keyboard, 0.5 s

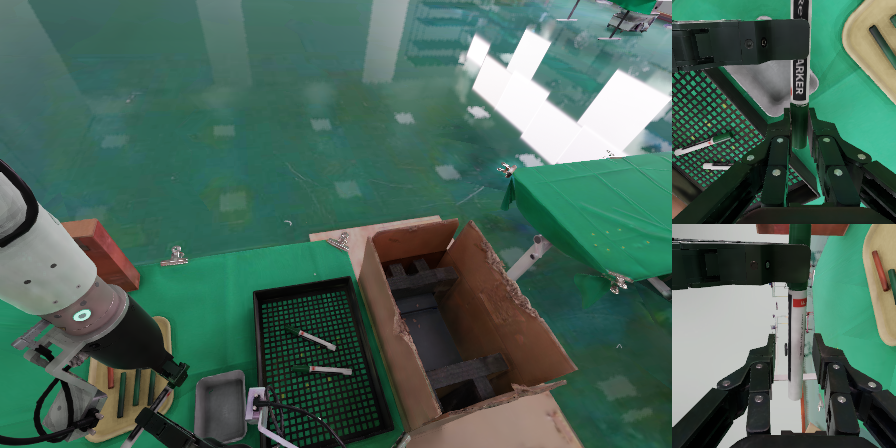R -250 579 75, -91 9 41, 8 100 -3, 30. L -231 575 136, 8 100 -4, -91 8 41, 13. Camera 778, 6 75 65, 100 -7 0

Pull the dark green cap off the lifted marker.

R> d26 r3 s12 L> x13
